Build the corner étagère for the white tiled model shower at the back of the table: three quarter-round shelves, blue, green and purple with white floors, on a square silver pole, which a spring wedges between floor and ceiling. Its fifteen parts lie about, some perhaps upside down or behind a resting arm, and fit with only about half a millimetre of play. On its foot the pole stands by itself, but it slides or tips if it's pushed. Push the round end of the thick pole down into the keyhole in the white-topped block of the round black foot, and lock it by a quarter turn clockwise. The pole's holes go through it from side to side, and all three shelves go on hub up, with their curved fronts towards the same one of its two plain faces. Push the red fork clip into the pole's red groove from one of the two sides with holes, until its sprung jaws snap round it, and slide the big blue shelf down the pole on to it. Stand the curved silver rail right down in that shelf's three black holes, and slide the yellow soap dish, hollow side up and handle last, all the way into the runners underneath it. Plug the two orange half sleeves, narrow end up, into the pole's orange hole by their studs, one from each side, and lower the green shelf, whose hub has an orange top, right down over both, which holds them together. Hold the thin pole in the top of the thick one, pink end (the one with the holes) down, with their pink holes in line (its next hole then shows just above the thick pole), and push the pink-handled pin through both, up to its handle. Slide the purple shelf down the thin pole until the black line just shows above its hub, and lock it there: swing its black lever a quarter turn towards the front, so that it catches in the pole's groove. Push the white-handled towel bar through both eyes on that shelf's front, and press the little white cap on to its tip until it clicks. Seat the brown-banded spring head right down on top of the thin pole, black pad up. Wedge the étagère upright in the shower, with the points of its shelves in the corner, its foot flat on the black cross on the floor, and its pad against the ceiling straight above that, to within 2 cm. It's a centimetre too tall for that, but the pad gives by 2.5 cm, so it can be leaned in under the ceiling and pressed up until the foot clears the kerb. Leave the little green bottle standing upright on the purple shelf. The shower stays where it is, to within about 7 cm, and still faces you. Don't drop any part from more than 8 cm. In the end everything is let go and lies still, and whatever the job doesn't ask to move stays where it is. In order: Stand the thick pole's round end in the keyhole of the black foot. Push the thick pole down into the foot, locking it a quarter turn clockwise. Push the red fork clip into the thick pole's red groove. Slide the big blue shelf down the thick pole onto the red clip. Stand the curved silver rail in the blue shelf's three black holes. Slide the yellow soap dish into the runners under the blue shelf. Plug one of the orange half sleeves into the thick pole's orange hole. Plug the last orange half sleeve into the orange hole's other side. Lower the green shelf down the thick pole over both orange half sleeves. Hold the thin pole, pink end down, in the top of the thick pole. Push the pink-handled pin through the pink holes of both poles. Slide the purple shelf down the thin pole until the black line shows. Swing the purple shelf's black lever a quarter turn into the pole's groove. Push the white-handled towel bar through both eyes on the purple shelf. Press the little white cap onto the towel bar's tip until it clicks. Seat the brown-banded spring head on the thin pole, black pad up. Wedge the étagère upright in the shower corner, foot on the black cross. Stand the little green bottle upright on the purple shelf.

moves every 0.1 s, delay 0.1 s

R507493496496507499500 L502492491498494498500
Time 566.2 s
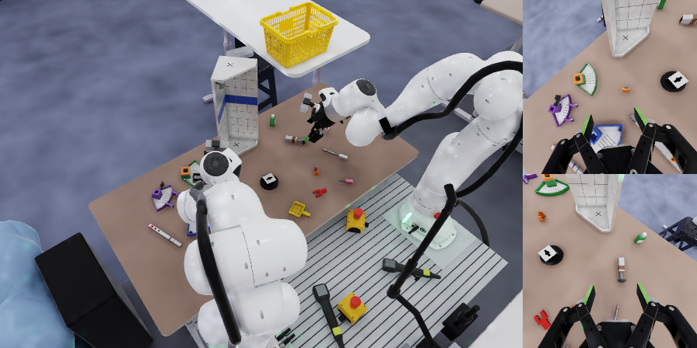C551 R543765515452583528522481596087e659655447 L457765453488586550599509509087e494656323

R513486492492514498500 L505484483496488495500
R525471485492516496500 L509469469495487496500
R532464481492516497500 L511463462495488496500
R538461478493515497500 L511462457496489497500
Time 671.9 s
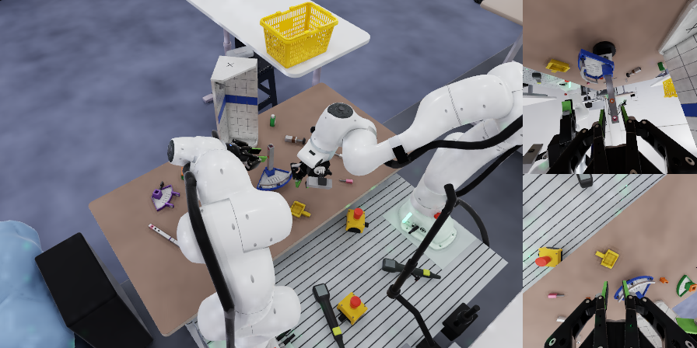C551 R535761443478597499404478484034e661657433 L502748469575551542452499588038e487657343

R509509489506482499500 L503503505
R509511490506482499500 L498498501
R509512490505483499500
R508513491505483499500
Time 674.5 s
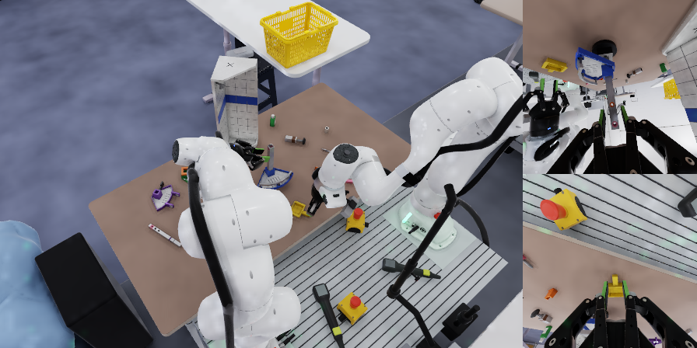C551 R543784433485598509453500412033e652656438 L504749471576550542452500588038e487657345

R497512501 L509505506
R498508501 L505503505
R499504500 L502502503
R499505500 L503502503
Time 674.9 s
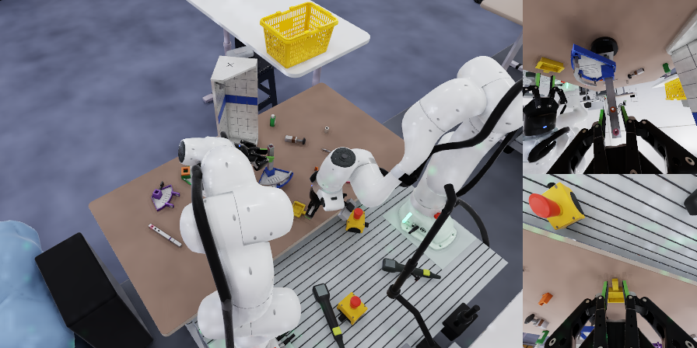C551 R543787433485598508453500412033e648656440 L507751472576551542452500588038e487658347

R499507500 L505503503501500501500
R498509501 L506504504
R498508501 L506504504
R499504500500500501466 L503502502500499500462
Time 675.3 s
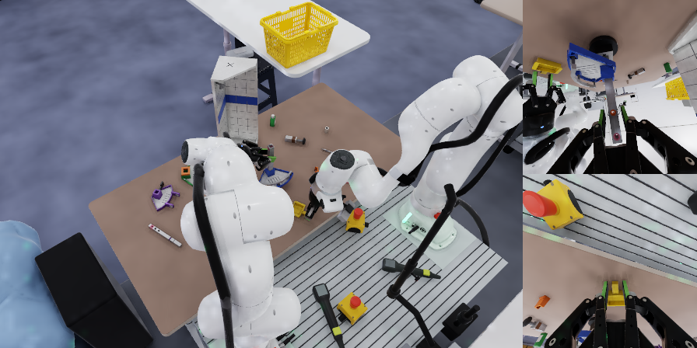C551 R542790433485598508453500412033e646656442 L509753473575551542452499588038e488658348

R500501499500500501466 L500500502500499500462
R500501500500500500469 L500500501500500500465
R500501501500500500478 L500500500500500500476
R500500500500500500486 L500500500500500500481
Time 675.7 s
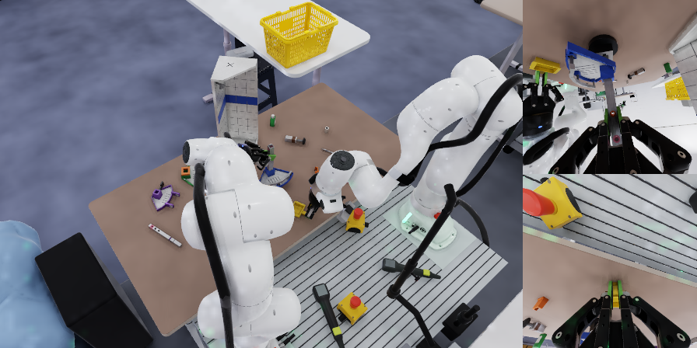C551 R542790433484598508453500412013e645656442 L509753474575550542452499587019e488658348

R500500499500500500486 L500500500500500500481
R500500499500500500486 L500500500500500500481
R500500500
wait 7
R500487500
R500474500500501500490
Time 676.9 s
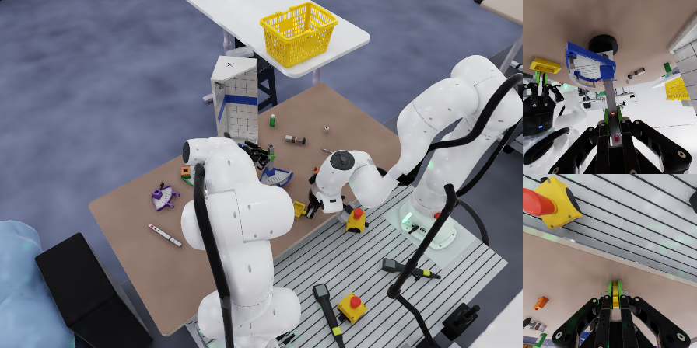C551 R542789434484598508453500412013e647656441 L509753474575550542452499587019e488658348

R496471498500509500490
R493479496499516499490
R484492498499519499490
R478495500500519499490
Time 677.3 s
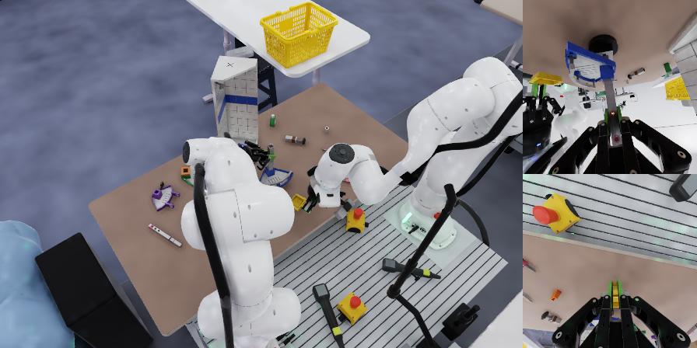C551 R539779433486598511436499423013e649656440 L509753474575550542452499587019e488658348

R476502499501518500490
R477505499501517500490
R486505500501510500490
R489504502501509500490
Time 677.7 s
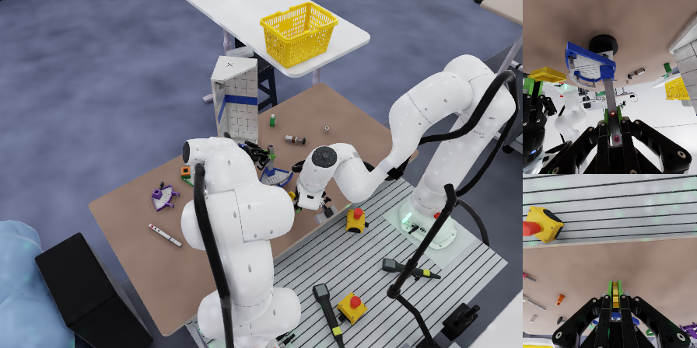C551 R530781433489598515421500439013e639657446 L509753474575550542452499587019e488658348

R490503505501512501490
R488505504501511501490
R492504502500505500490
R496501504500502500490
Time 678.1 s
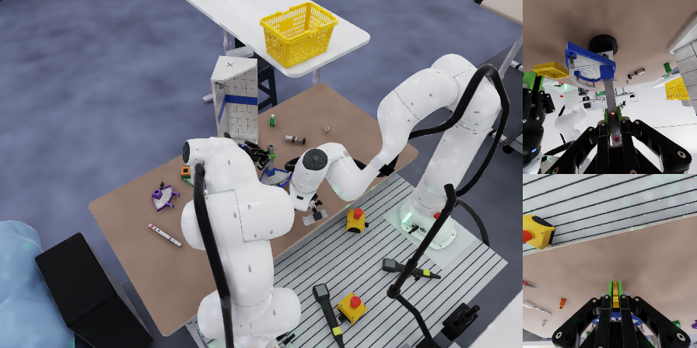C551 R526782435490598517413500451013e633658450 L509753474575550542452499587019e488658348

R498499505
R496500506500502500490
R496500506
R496501505
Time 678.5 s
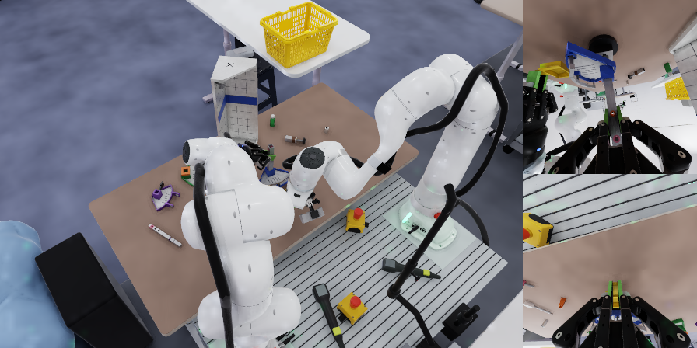C551 R525782438490598517412500453013e632658451 L509753474575550542452499587019e488658348

R496500506500502500490
R497501503
hold
hold
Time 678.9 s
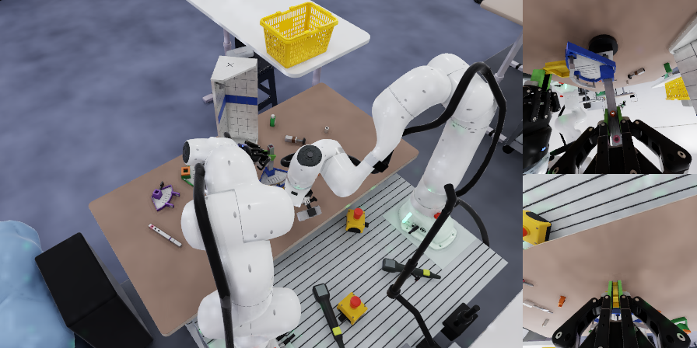C551 R524782440491598518411500454013e631659452 L509753474575550542452499587019e488658348

hold
hold
R501500500500496500490
R502501502501493500490
R502502504501492500490
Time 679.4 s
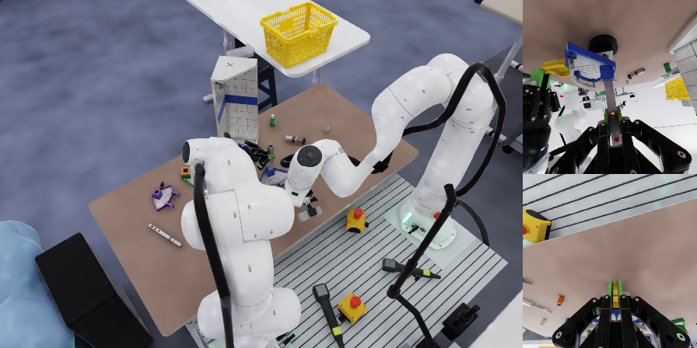C551 R524782440490598518414501448013e631659452 L509753474575550542452499587019e488658348

R502502505501492501490
R501500505500495501490
R501498505500497500490
R501497503500497500490
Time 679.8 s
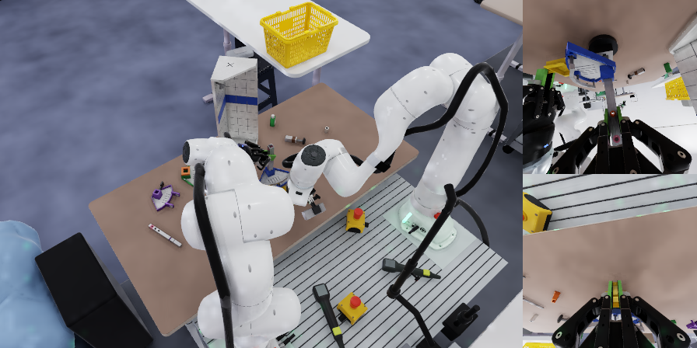C551 R525783441488598518418501443013e632658451 L509753474575550542452499587019e488658348

R500498503
R500499504
R499500504
R498499504
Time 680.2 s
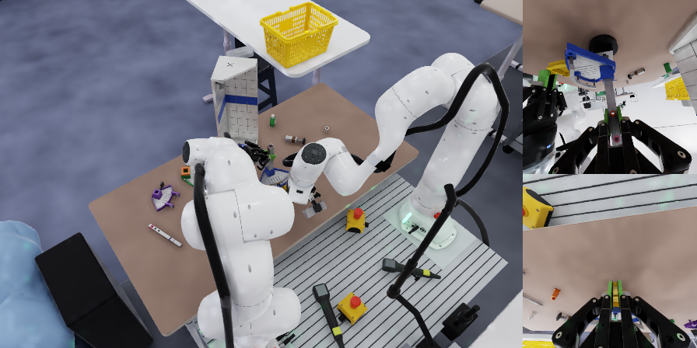C551 R524782443488598518419501441013e633658451 L509753474575550542452499587019e488658348

R498499504
R500500503
R502500502
R503500501
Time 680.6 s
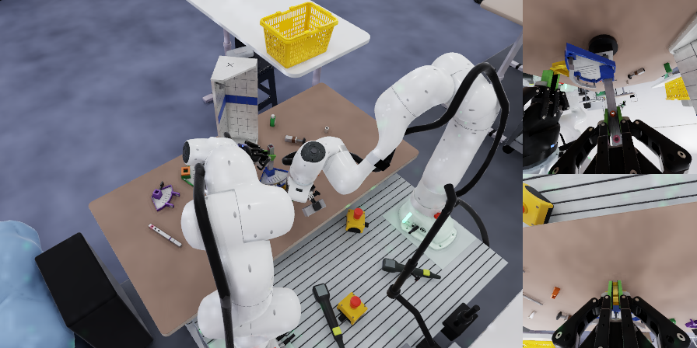C551 R524782444488598518419501441013e633658451 L509753474575550542452499587019e488658348

R503499502
R501499502500501500490
R498500501500503500490
R496500501500505500490
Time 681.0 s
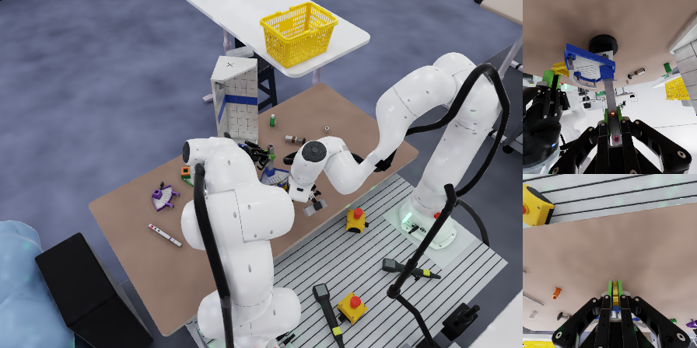C551 R525782444488598518418500443013e633658451 L509753474575550542452499587019e488658348

R496500501500505500490
R496500501500505500490
R497500501500504500490
R496500501500504499490
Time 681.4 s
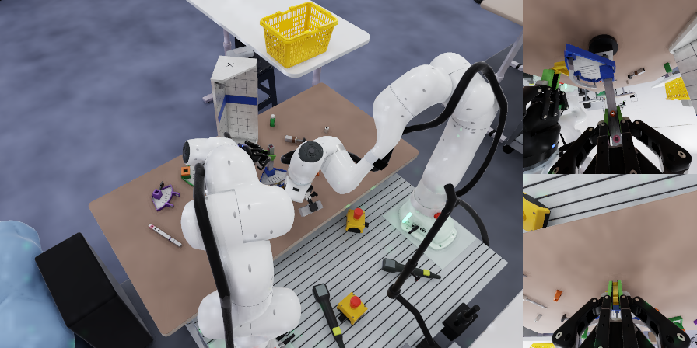C551 R523782444489598519414500449013e631659452 L509753474575550542452499587019e488658348

R496500501500504500490
R495501501500504500490
R496501500500503500490
R497500500
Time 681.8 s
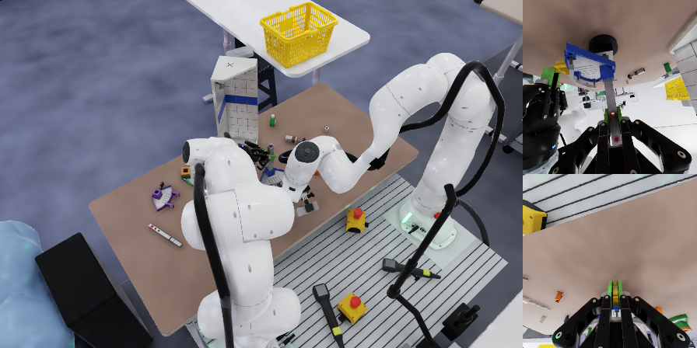C551 R521782444490598519411500454013e629659454 L509753474575550542452499587019e488658348

hold
hold
hold
R499500503
R497500507
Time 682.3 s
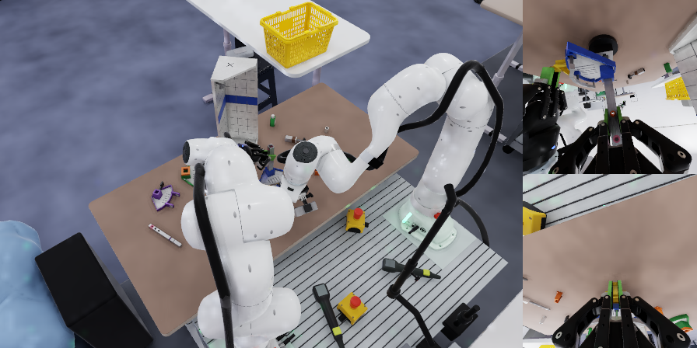C551 R521782445490598519411500454013e628660455 L509753474575550542452499587019e488658348

R495500509
R495500508
R495500508
R496500508
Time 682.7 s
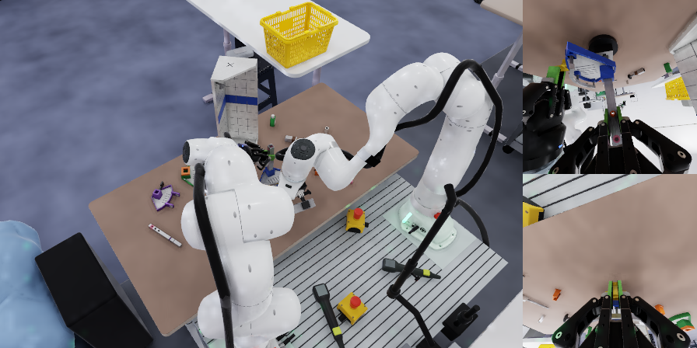C551 R519782449490598519411500454013e628660456 L509753474575550542452499587019e488658348

R496500508
R496500507
R497500505
R497500504
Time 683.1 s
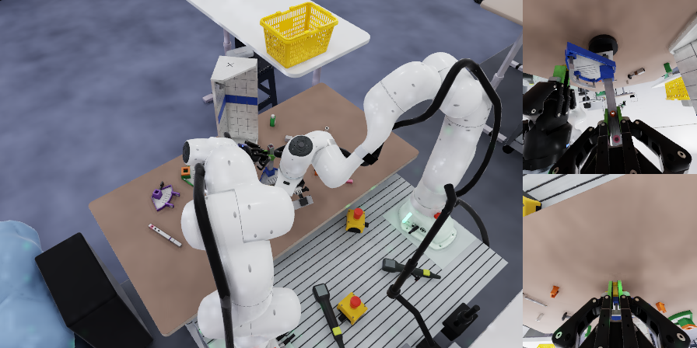C551 R518782451490598519411500454013e627660457 L509753474575550542452499587019e488658348

R497500505
R497500506
R497500506
R498500503
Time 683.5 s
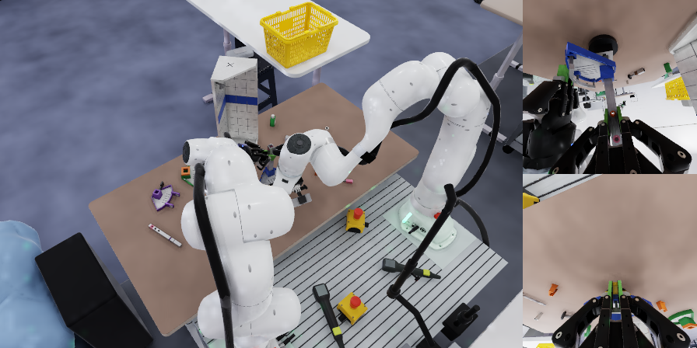C551 R517782453490598519411500454013e626661457 L509753474575550543451499587019e488658348

R499500502
R499500502
R499500502
R499500502
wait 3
R500500501500500500516
R500500500500500500516
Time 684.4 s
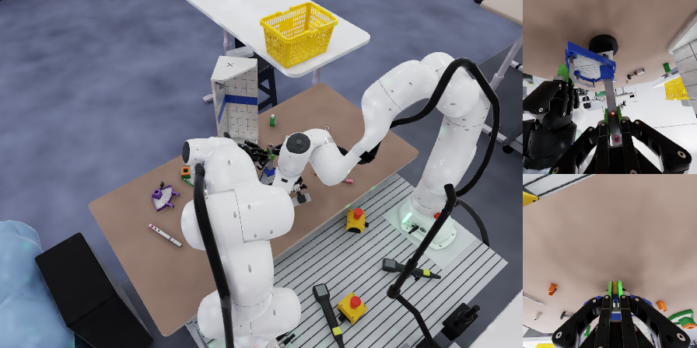C551 R517782453490598519411500454013e626661458 L509753474575551543451498587019e488658348

R500500500500500500516
R501501496500500500509
R501500496
R501500496
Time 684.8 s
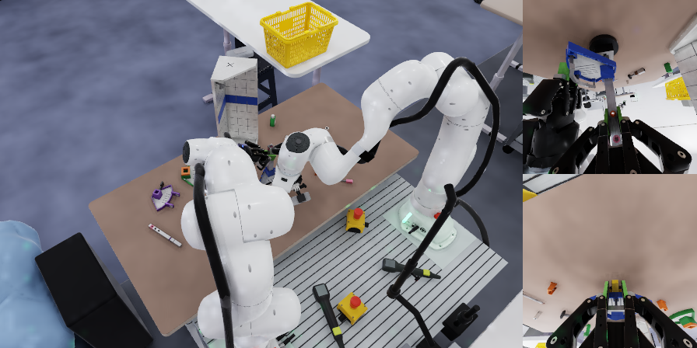C551 R516782454490598519411500454029e626661458 L509753474575550542452499588019e488658348

R501500496
R501500496
R501500496
R501500496
R501500496
R501500498
hold
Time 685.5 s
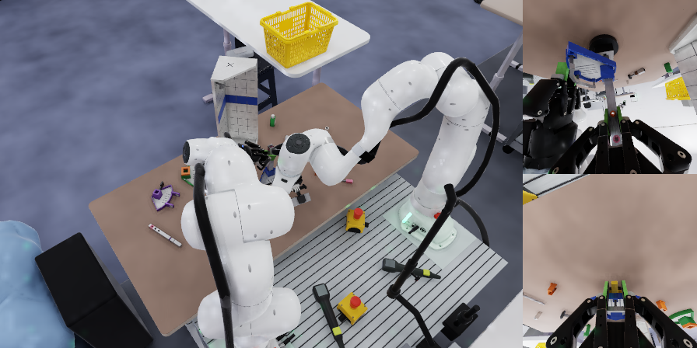C551 R516782453490598519411500454029e626661458 L509753474575550542452499588019e488658348

hold
R502491497 L500500500500500500519
R503482496 L500500500500500500519
R504475495 L500500500500500500519
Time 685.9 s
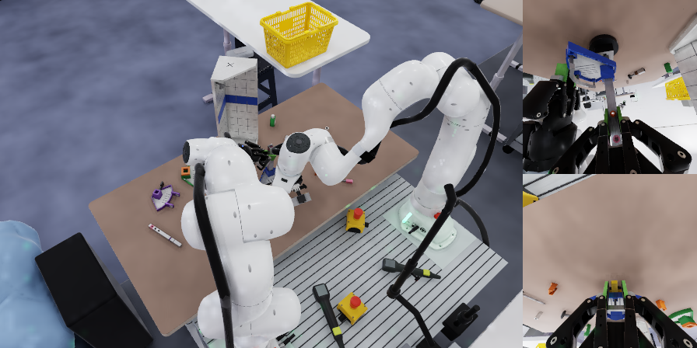C551 R517779452490598519411500454029e628660456 L509753474575551543451499587027e488658348

R503476495 L501500499500500500510
R501476497499500500514 L501499499
R501473500499500500514
R501471501500500500512 L493494496
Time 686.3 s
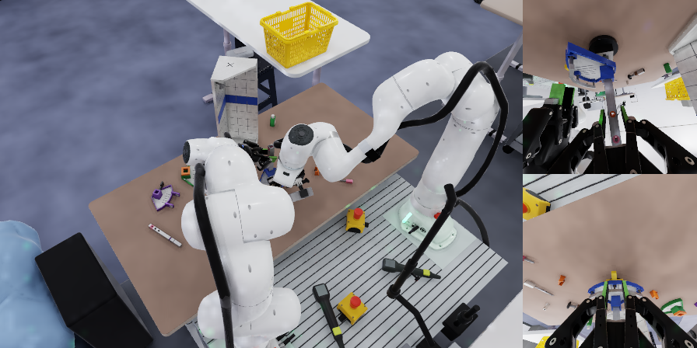C551 R517768451490598519411500454041e634658451 L509753474575551543451498587037e488658347

R501472499 L486491492
R500473499 L481487488
R501472500 L483488487
R501471500 L486477489
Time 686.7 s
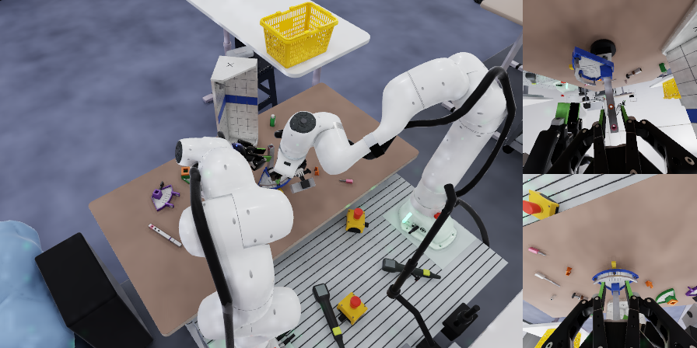C551 R517756451490598519411500454044e639657447 L502748470575551543451498587037e487657343

R501472499 L486465490
R501479499 L494475495
R501487500 L503496499
R500493500 L509509504
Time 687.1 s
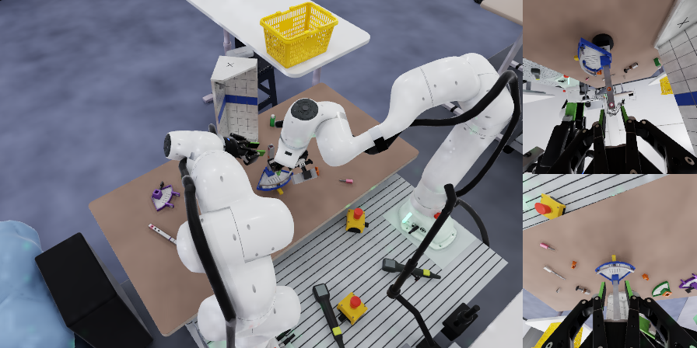C551 R518747451490598519411500454044e642656445 L500740468575551542452499587037e487656338

R500493500 L506503505501501500500
R500492500 L504499503
R501492500 L504501503
R501493499 L505502503
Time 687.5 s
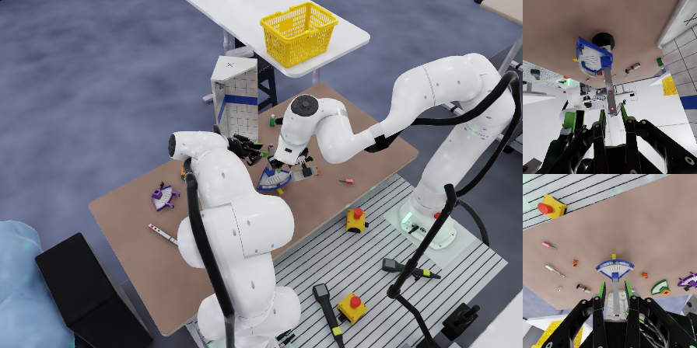C551 R517744451490598519411500454044e643656444 L502741469575551542452498588037e487656339

R501496499 L503500503
L502500502
hold
hold
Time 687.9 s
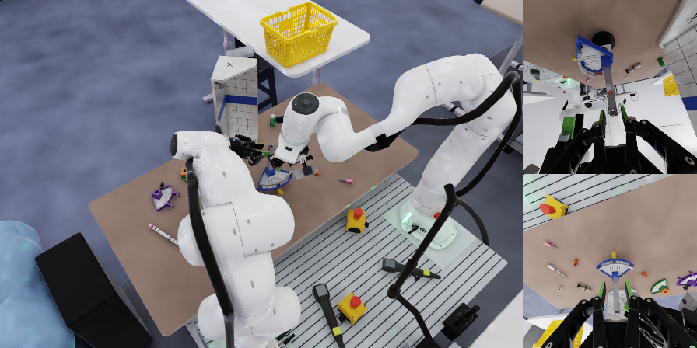C551 R518743451490598519411500454044e643656444 L503741470575551542452498588037e488656340

hold
R500501499e500500501
R501503497497501500500e500500500
R502506493495503501500e501500499
R503509490492504501500e503500498
R505511487491506502500e505499497
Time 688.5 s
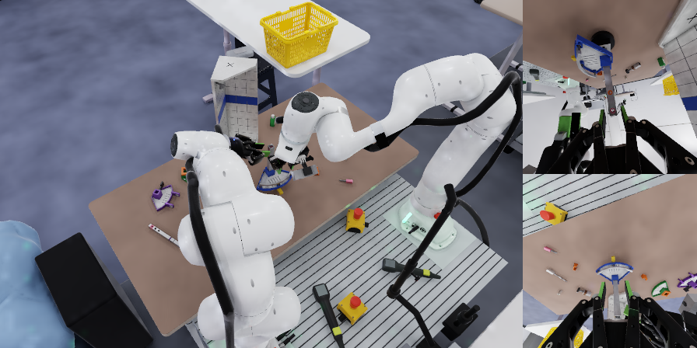C551 R519745448490599513409496458044e644656444 L503741470575551542452498588037e488656340

R505512486489508503500e507499496
R505513485488509503500e508499495
R506514484486511503500e509499495
R505512486485513504500e510499495
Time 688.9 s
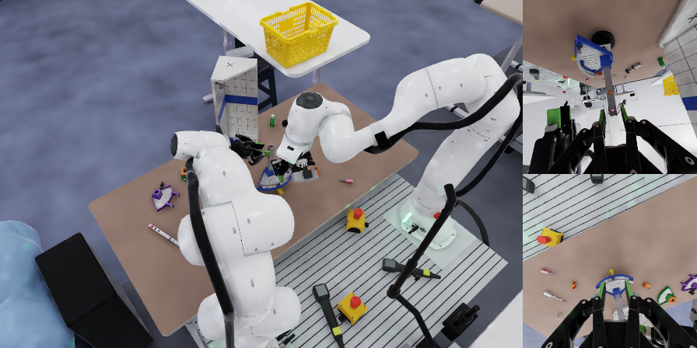C551 R521751442487599496405487473044e646656443 L503741470575551542452498588037e488656340

R504511489485515505500e512499495
R504511492484517506500e512500494
R503510495484519506500e512500494
R504509501484521506500e513500494
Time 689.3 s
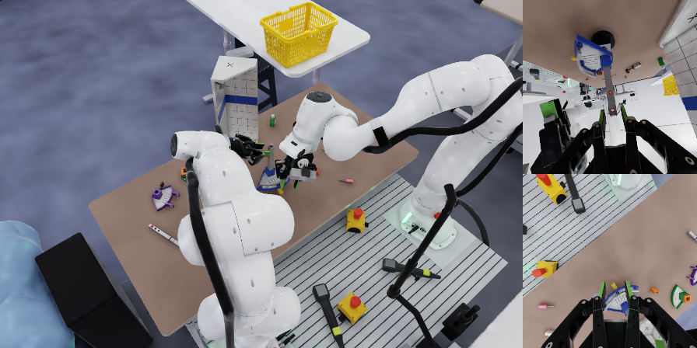C551 R522755438476594477403476503044e650656441 L503741470575551542452498588037e488656340

R504509506485522506500e513500495
R505509513486524506500e513500495
R507510518487525505500e513501495
R509509523487526505500e513501495
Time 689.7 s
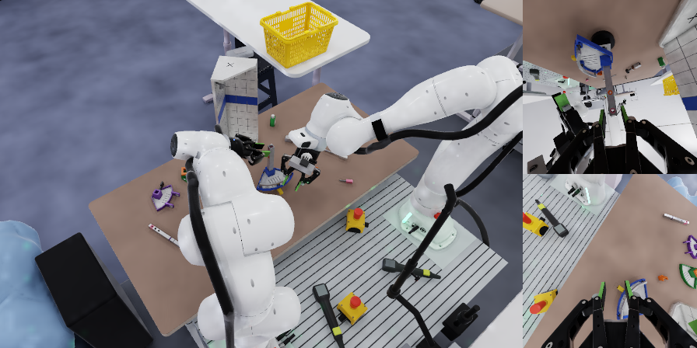C551 R524759444459586469414474543044e655656439 L503741470575551542452498588037e488656340

R513510528488527505500e514501495
R517513532489528504500e514501496
R521515533490528503500e513501496
R524515534491527503500e512501496
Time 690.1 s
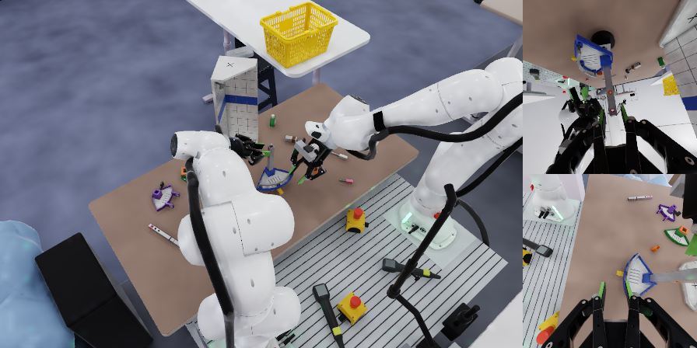C551 R531764458442578476442481579044e660656437 L503741470575551542452498588037e488656340

R528515534492526502500e513502496
R532517533493525501500e513502497
R533517530494523500500e511502498
R533517527495522500500e510502498
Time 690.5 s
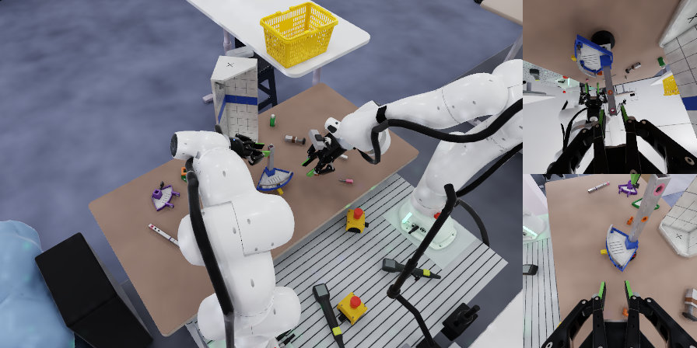C551 R544772472435575491477491597044e665657436 L503741470575551542452498588037e488656340

R532515523495520499500e509502498
R531514519496517499500e509502498
R527512515496514499500e508501499
R522510511497511499500e506501499
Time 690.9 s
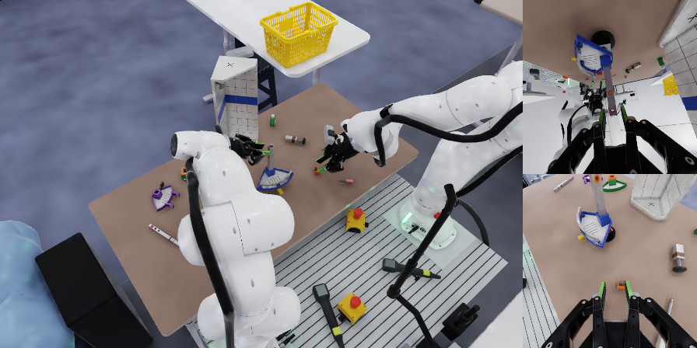C551 R557778481435576504504498600044e668657435 L503741470575551542452498588037e488656340

R516507507499508499500e504501499
R509503504500505500500e502501499
R503500501e502500499
hold
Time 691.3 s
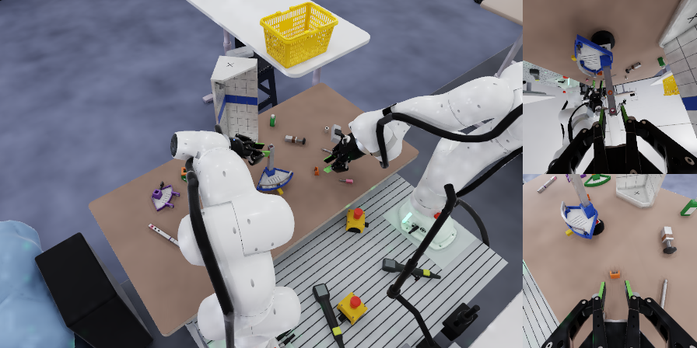C551 R562780483436576508511500599044e669657435 L503741470575551542452498588037e488656340

hold
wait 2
R499503500
R498506500
R496508501
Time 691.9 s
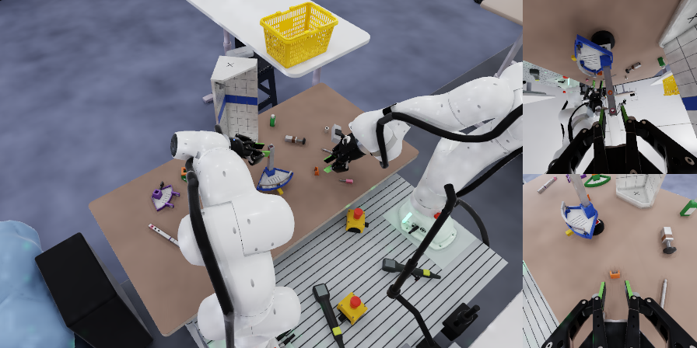C551 R562781483436576508511500599044e668657435 L503741470575551542452498588037e488656340

R496505501
R498502501
hold
hold
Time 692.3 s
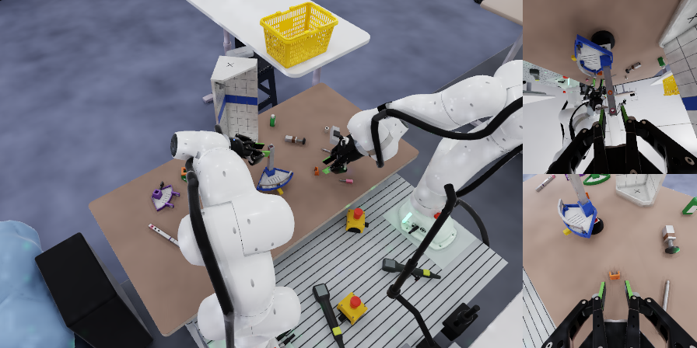C551 R561782483436576508511500599044e664656436 L503741470575551542452498588037e488657341

hold
R496505500 L504503502
R492509500500498500500 L508506505
R490512501 L510507506
R491509503 L509506506
R494506501 L506504504
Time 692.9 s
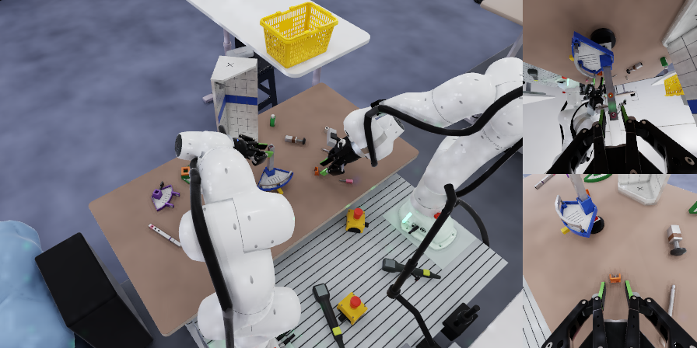C551 R558786484436577506510500600044e658656438 L506744472576551542453498588037e488657342

R496503499 L503502502
R497504500500499500500 L503502502500501501500
R495505501 L504503503
R494507501 L506505503
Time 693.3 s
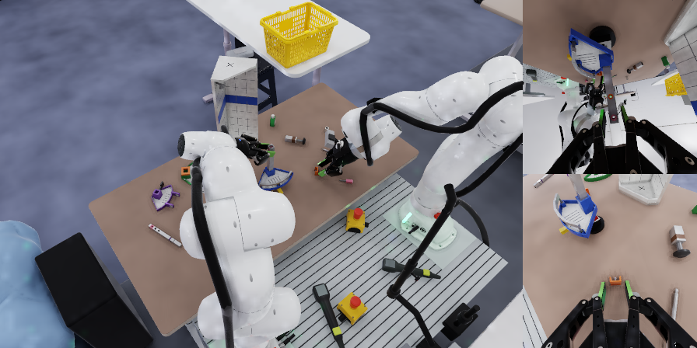C551 R556787484436576506509500600044e655656440 L508744473576551541454498589037e488657343

R494507501500499499500 L505505503
R497504501500499500460 L503501502501500500462
R499501501500500500460 L500500501501500500462
R500500500500500500460 L499500501500500500466
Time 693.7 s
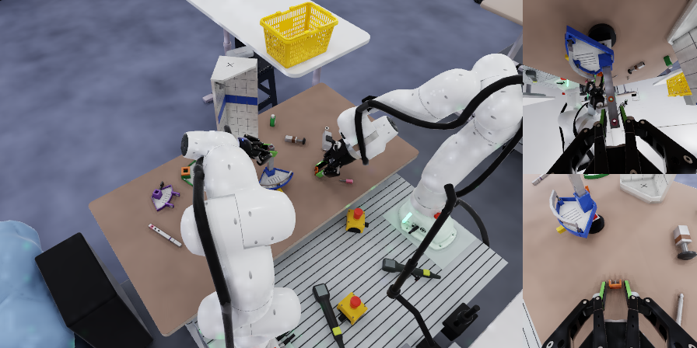C551 R555789484436576505508500600032e652655442 L510746473576551541454497589024e488657345

R500500499500500500468 L499500500500500500476
R500500499500500500475 L500500500500500500481
R500500499500500500475 L500500500500500500481
R500500500500500500475 L500500500500500500481
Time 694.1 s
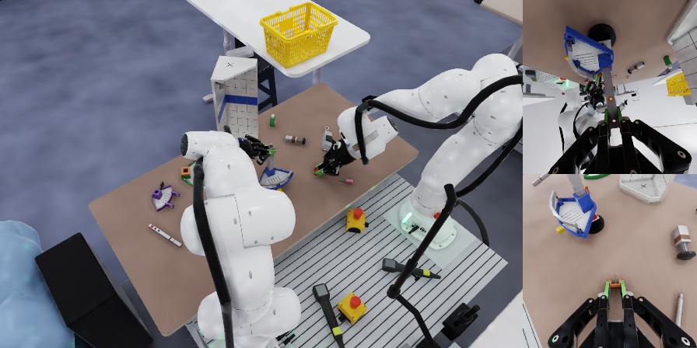C551 R555789484436576505508500600024e654656441 L509746473576551541454498589019e488657345

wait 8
R500486500
R500472500
R501463497
R503466495
R503469499
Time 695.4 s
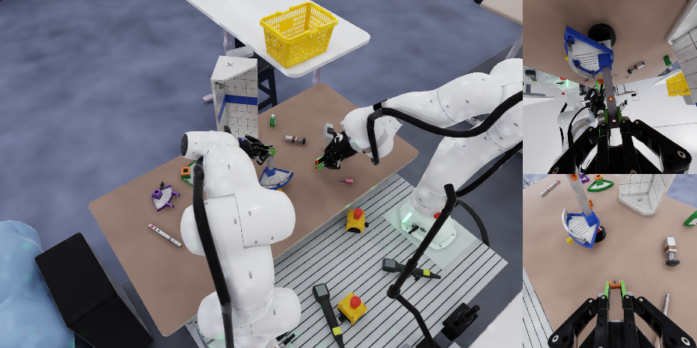C551 R555776484435576506508499600024e666657436 L509746473576551541454498589019e488657345

R501468500
R501482498
R502497499
R500505502
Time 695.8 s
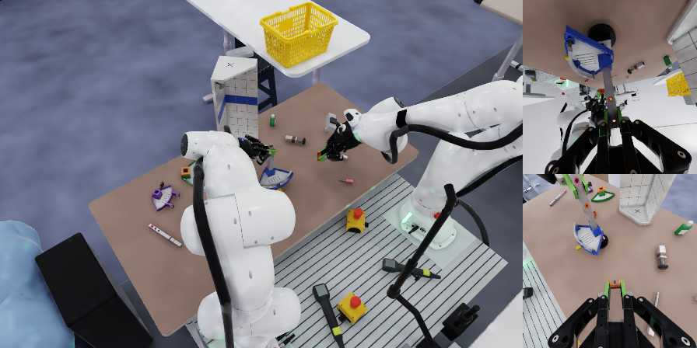C551 R555768484436576505508500600024e678660431 L509746473576551541454498589019e488657345

R498500502
R498498500
hold
R493497496499497500490e497498503
